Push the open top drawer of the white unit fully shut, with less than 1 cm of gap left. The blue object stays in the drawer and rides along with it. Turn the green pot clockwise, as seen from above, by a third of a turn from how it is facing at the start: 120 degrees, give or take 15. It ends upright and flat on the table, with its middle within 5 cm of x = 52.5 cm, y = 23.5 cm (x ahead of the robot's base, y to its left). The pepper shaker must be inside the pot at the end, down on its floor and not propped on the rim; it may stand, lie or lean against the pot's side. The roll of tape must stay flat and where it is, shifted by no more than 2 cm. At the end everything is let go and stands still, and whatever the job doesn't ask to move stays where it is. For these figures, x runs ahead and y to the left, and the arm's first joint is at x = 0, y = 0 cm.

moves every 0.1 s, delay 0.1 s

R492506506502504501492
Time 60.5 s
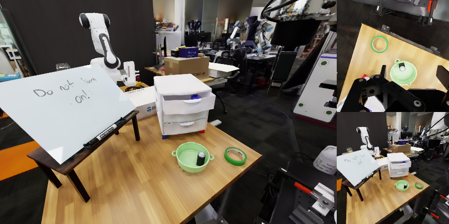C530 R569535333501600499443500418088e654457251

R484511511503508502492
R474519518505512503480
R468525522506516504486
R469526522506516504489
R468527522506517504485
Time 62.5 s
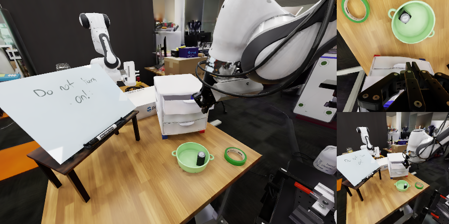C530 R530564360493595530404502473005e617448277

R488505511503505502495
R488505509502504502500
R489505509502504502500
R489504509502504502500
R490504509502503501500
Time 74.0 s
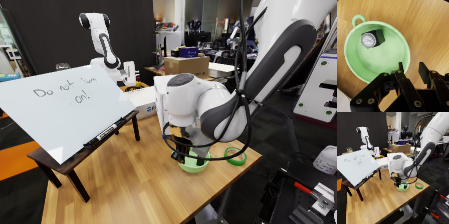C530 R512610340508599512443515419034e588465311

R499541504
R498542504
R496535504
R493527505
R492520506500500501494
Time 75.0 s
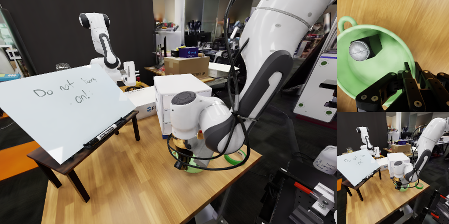C530 R514622341508599511443514419008e583471316

R494509504500500500492
R495508504500500500492
R496508503500500500492
R498508502
R498508502
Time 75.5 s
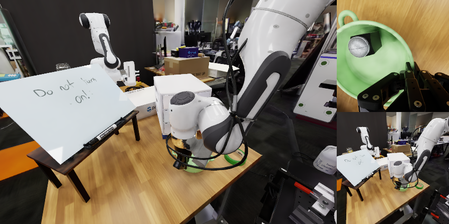C530 R513623342508599512443514419008e582471316

R499508501
R499508501
R498503501
R498498500
R493487496
R489476492
R490477492
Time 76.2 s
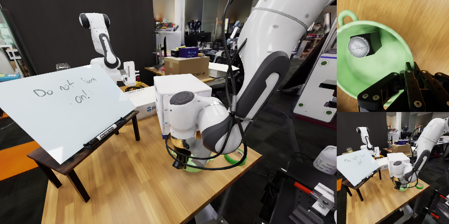C530 R511622341507599512443513419008e582471315

R495479493
R502484496
R505488498
R506490498
R506490498
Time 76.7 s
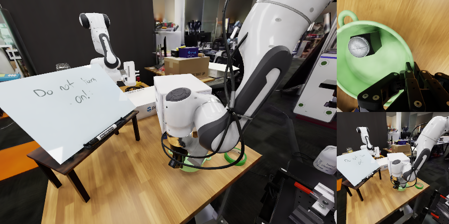C530 R509619340506599512442513420008e582470314

R505490498
R504492498
R504495499
R504499499
R503501500
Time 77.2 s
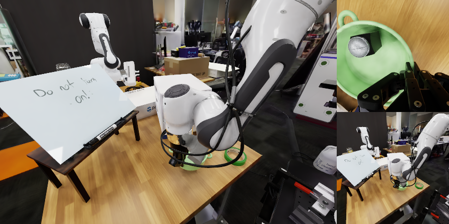C530 R509616340508599512443514419008e583468313

R502502500
hold
R498501500
R497500500
R497500500
R497501500
R498501500
R498501501
R498501501
R498501501
hold
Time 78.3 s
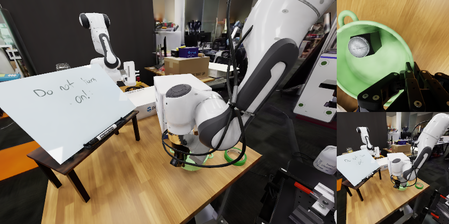C530 R510616339508599511443514419008e584468313

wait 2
R495500501500504500492
R491499501500508500492
R484497500500516500492
R479496500500521499492
R476496499500525498492
R475497499500527497492
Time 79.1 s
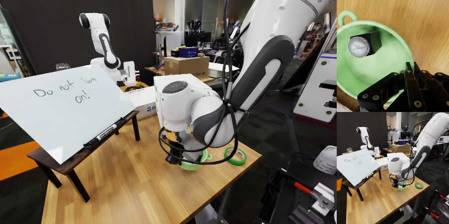C530 R505614340507599509430512430008e583469312

R475498500500528497492
R476500502500528497492
R477502504500528497492
R479503505500528497492
R480505505500528497492
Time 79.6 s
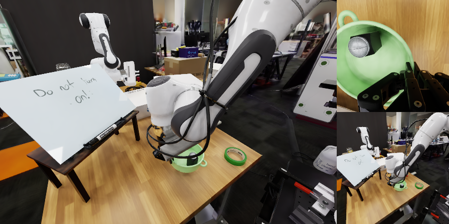C530 R497611340510599505410511457008e579472312

R481506505500529497492
R482506505500529497492
R483506505500529497492
R485506505500528496492
R486506505500528496492
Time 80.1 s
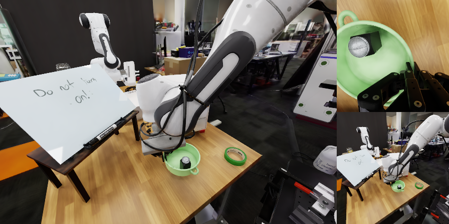C530 R490611342511599501401511490008e574475312

R487506505500528496492
R488506504500529496492
R489507504500529496492
R491507504500529497492
R492507503500529497492
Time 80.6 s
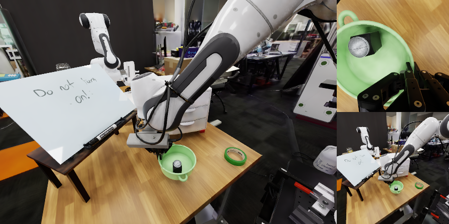C530 R485611344511599496404511524008e571479313

R494506503500528496492
R495507502500528496492
R496509502499528496492
R497512501499529496492
R498514500499529496492
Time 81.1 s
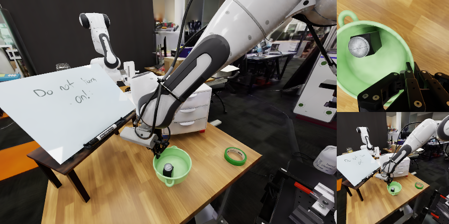C530 R483612346509599492417511555008e569481313

R499516499499529496492
R500517498500528497492
R500518497500527497492
R499519497500527498492
R500519497500520498492
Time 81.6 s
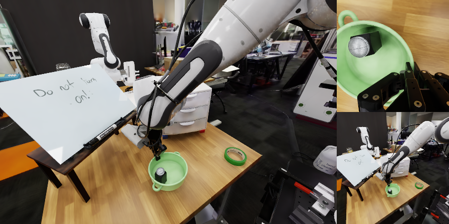C530 R483616346507599488440514579008e568483313

R500518498500514498492
R501517498501509498492
R500517498501506498492
R500517498501505498492
R500515497500504499492
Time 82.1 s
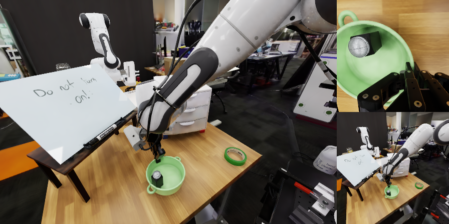C530 R483620346506599488449514585008e566485313

R499512498500504499492
R499509498500503499492
R500507498500503498492
R500506498
R500506498
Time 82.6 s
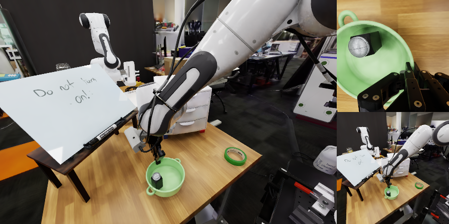C530 R483621346506599488451514586008e566486313

R500506498
R500505498
R500503499
hold
hold
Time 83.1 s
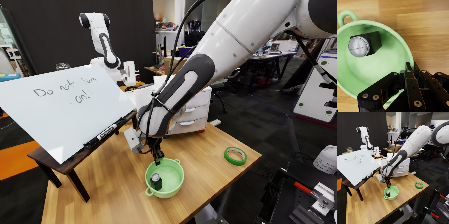C530 R483623346507599488453514587008e565487312

hold
hold
hold
R501501499500499500529
R501501499500499500529
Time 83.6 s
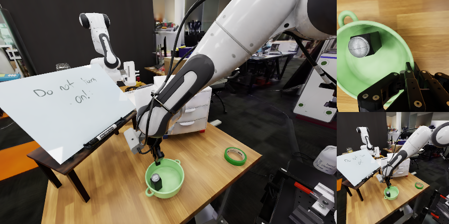C530 R483623346507599488453514587009e565487312

R501501499500499500528
R500499500500500501518
R499497501500500501508
R499496501
R499497501
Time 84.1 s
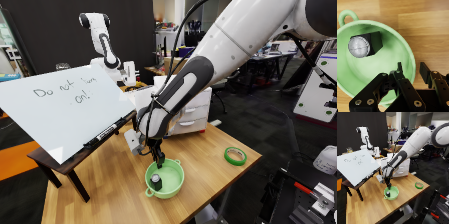C530 R483624345508599487453515587037e564488312

R500497501
R500497501
R501498501
R501498501
R501498500
R501489501
R500480501
R500465503
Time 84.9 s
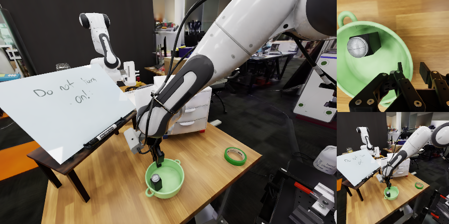C530 R482622346506599488453513587037e565486312

R501453503
R502445503
R503442503
R504459501
R505477500
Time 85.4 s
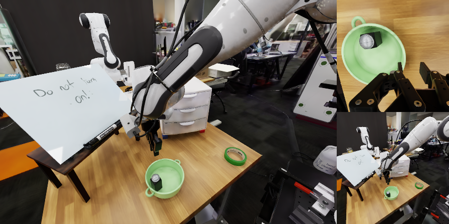C530 R480603349505599488453513587037e569480310

R505494499
R506503498
R505505499
R502504500
R500503500
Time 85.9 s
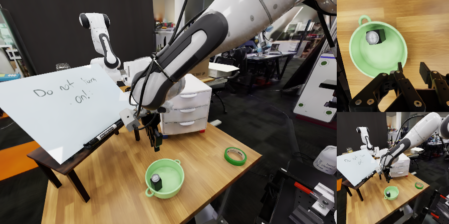C530 R482601348507599487453514587037e571477309

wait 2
R498499501
R498499501
R498499501
R498499501
R498499501
hold
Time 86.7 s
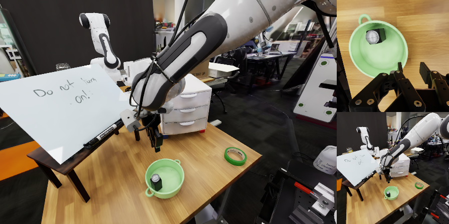C530 R482602348507599487453514587037e570478309

hold
hold
hold
hold
hold
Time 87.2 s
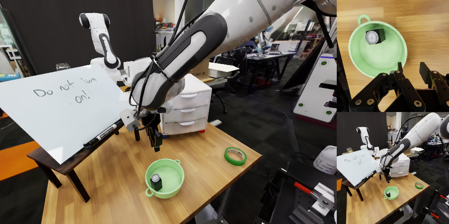C530 R481602348507599487453514587037e570478309

hold
hold
hold
hold
hold
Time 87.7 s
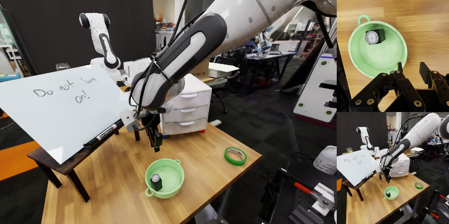C530 R481602348507599487453514587037e570478309

hold
hold
hold
hold
